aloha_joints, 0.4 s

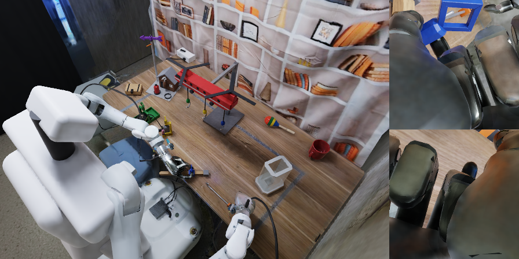R joints -102 -49 34 -108 -28 27 28, 362 -390 56, 0 16 -99, -100 -5 -1, 30, tips -43 -141 242, -41 -180 242, -18 -139 143, 9 -133 147, 29 -139 138. L joints 25 47 81 -101 153 14 33, 349 -124 38, 70 -67 -26, -69 -72 0, 13, tips -11 163 229, -13 184 229, 1 151 133, 23 148 131, 42 154 122. Camera -56 -562 1185, 42 43 -80, 72 -70 0
[0.432, 0.819, 1.414, -1.764, 2.676, 0.247, 0.584, 0.14, -0.011, 0.163, 0.229, -0.013, 0.184, 0.229, 0.001, 0.151, 0.133, 0.023, 0.148, 0.131, 0.042, 0.154, 0.122, -1.786, -0.855, 0.601, -1.887, -0.484, 0.473, 0.485, 0.31, -0.043, -0.141, 0.242, -0.041, -0.180, 0.242, -0.018, -0.139, 0.143, 0.009, -0.133, 0.147, 0.029, -0.139, 0.138]

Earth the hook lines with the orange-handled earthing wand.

[0.432, 0.819, 1.414, -1.764, 2.676, 0.247, 0.584, 0.00, -0.011, 0.163, 0.229, -0.013, 0.184, 0.229, 0.001, 0.151, 0.133, 0.023, 0.148, 0.131, 0.042, 0.154, 0.122, -1.788, -0.834, 0.600, -1.883, -0.484, 0.443, 0.485, 0.34, -0.043, -0.142, 0.242, -0.041, -0.179, 0.242, -0.018, -0.139, 0.143, 0.009, -0.133, 0.147, 0.029, -0.139, 0.138]
